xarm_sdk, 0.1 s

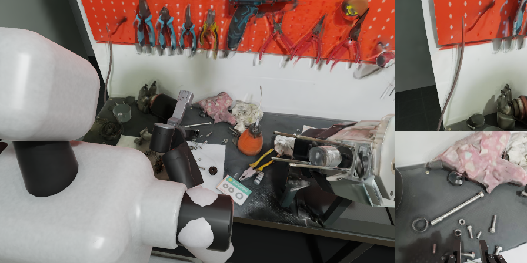R 490 -112 62, 74 -19 -64, -24 -97 1, 24. L 463 324 213, 93 -25 -27, -26 -96 -2, 70. Camera -177 -246 769, 68 12 -72, 17 -99 0
right.set_servo_cartesian([489.7, -112.3, 62.3, 178.9, -50.2, -13.0])
right.set_gripper_position(286)
left.set_servo_cartesian([462.6, 324.2, 213.2, -175.7, -74.1, -19.5])
left.set_gripper_position(850)

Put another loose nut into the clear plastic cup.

right.set_servo_cartesian([487.3, -172.0, 51.3, 180.0, -49.1, -21.8])
right.set_gripper_position(292)
